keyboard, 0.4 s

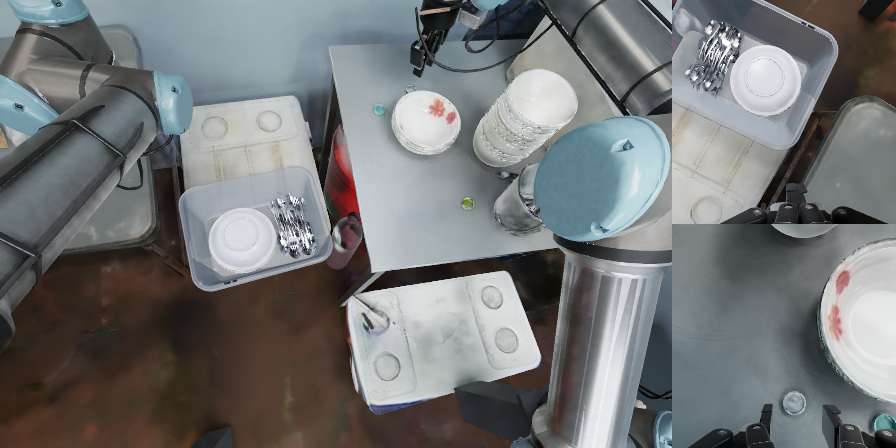R 278 611 627, 10 99 -9, -62 0 -78, 42. L -324 657 409, 0 100 0, -73 0 -68, 0. Camera 701, 11 93 34, 99 -11 0

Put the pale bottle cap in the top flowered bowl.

R> x1 L> x1
